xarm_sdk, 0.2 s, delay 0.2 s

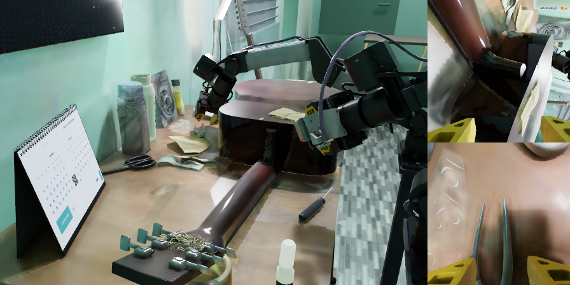R 629 -235 36, 49 -25 -84, -80 -51 -32, 37. L 227 134 175, 71 -49 -51, 47 -23 86, 49. Camera 136 891 433, 36 -86 -36, -92 -38 1
right.set_servo_cartesian([628.8, -234.9, 35.7, -159.1, -26.5, -67.3])
right.set_gripper_position(331)
left.set_servo_cartesian([226.6, 134.2, 174.7, 121.0, 3.8, 57.7])
left.set_gripper_position(445)

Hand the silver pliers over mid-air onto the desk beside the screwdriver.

right.set_servo_cartesian([626.9, -229.2, 8.1, -161.0, -25.0, -65.5])
right.set_gripper_position(247)
left.set_servo_cartesian([242.4, 94.5, 252.1, 92.4, 4.8, 41.5])
left.set_gripper_position(456)
